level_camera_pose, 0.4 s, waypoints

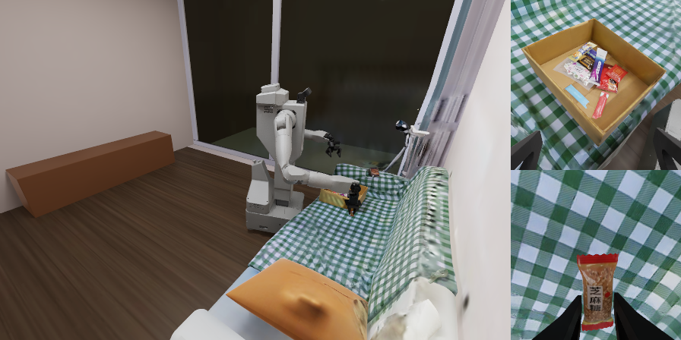R 677 999 1393, 5 100 0, 99 -5 -16, 26. L 735 832 2044, 10 57 -82, -98 -9 -19, 89. Base. Camera 1154, 0 43 90, 100 0 0
R669750598505600500599495484026 L684708761510557418402491481089 B500500500

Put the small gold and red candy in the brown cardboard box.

R684742633509600499599492510021
